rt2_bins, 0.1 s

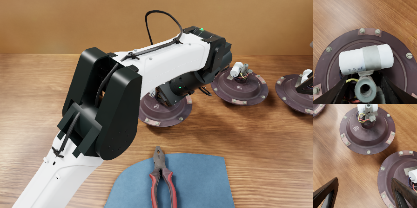R 409 -362 169, 42 43 -80, 71 -71 -1, 72. L 440 -3 87, 41 45 -79, 72 -69 -2, 39. Camera 1 -1 531, 67 3 -74, 3 -100 -1

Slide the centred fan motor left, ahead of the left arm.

0 128 128 128 128 128 128 58 128 131 128 127 128 127 255
